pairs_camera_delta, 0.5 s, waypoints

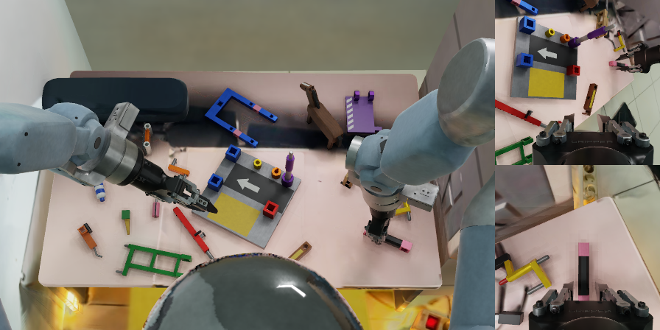R 268 141 1261, 16 50 85, -42 82 -40, 32. L -73 79 1129, 67 43 61, 67 2 -74, 34. Camera 1215, 0 -43 -90

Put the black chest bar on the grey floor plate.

R: position x=-2 y=-1 z=+4 rotation rx=+0.1 ry=-0.1 rz=-0.3 grip=-32 | L: rotation rx=+0.0 ry=+0.0 rz=+0.1 grip=-1
